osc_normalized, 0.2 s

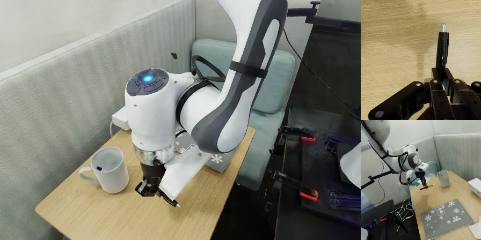R 476 225 78, 0 0 -100, 26 96 0, 11. Camera 308 478 604, 29 -68 -67, -92 -39 0

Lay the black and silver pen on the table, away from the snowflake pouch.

[0.046, 0.162, -0.006, -0.001, -0.002, 0.058, 1.00]
